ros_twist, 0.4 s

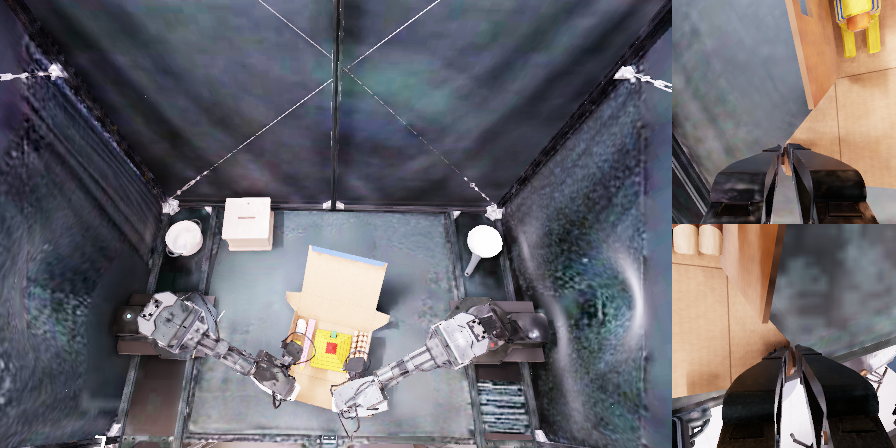R -229 -113 52, -4 -39 -92, 3 -92 39, 3. L -155 197 53, 15 37 -92, -43 -81 -39, 4. Camera -224 7 1250, 43 -1 -90, 1 -100 2

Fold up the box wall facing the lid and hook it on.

right_twist: {linear: {x: 0.001, y: 0.000, z: -0.001}, angular: {x: 0.00, y: 0.00, z: 0.00}}
right_gripper: {position: 0.000}
left_twist: {linear: {x: 0.001, y: -0.001, z: 0.000}, angular: {x: 0.00, y: 0.00, z: 0.00}}
left_gripper: {position: 0.000}
